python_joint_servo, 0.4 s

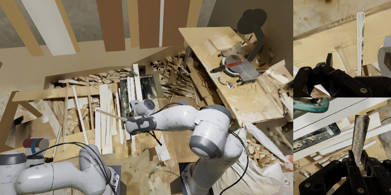R joints 47 6 8 -141 40 170 -52, 351 147 392, 14 42 -90, -93 36 2, 17. L joints 108 48 -28 -128 -3 171 100, 168 799 139, 35 -2 -94, 11 99 2, 88. Camera -144 38 1461, 54 -2 -84, -4 -100 0
right.servo_j([0.812, 0.103, 0.136, -2.464, 0.699, 2.960, -0.903])
right.gripper.move(0.017)
left.servo_j([1.890, 0.831, -0.482, -2.235, -0.052, 2.990, 1.738])
left.gripper.move(0.088)

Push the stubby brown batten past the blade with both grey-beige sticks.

right.servo_j([0.793, -0.046, 0.086, -2.560, 0.549, 2.915, -0.717])
right.gripper.move(0.000)
left.servo_j([1.931, 0.914, -0.488, -2.146, -0.092, 2.978, 1.713])
